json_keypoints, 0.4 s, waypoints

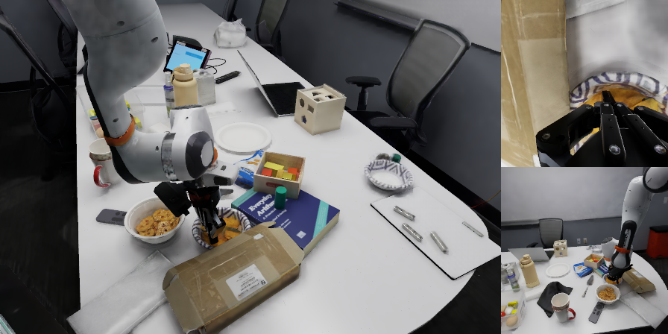R 489 32 25, -8 -23 -97, 32 91 -24, 1. Camera 100 -355 655, 65 47 -59, 60 -80 3
{"arm": {"points": [498.5, 59.4, 141.3, 485.4, 22.3, 27.5, 492.0, 41.1, 22.4]}}

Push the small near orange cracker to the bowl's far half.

{"arm": {"points": [501.2, 59.7, 140.2, 491.4, 39.3, 21.9, 500.5, 57.5, 19.8]}}
